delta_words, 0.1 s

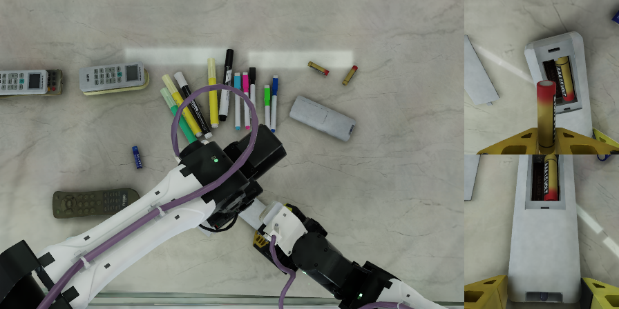R 58 833 35, -57 67 48, 64 -1 77, 44. L -13 779 71, 8 100 -5, 80 -3 60, 9. Camera 847, -1 98 20, 100 1 0

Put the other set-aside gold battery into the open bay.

R right 0 close 10 L right 20 up 2 away 4 tipnear 5 ccw 13 tipright 3 close 6
